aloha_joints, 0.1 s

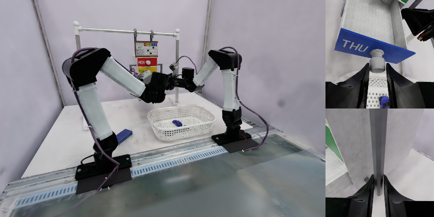R joints 18 103 49 56 -28 1, 448 -78 183, 70 71 2, 72 -70 -1, 12. L joints -68 81 39 24 -60 -45, 266 19 181, 98 -10 -16, -1 -87 49, 24. Camera -499 243 456, 86 -30 -40, -33 -94 0
[-1.182, 1.417, 0.688, 0.421, -1.054, -0.791, 0.26, 0.312, 1.796, 0.852, 0.970, -0.488, 0.020, 0.13]

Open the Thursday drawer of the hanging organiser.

[-1.273, 1.340, 0.649, 0.302, -1.105, -0.876, 0.00, 0.313, 1.793, 0.847, 0.973, -0.463, -0.001, 0.00]
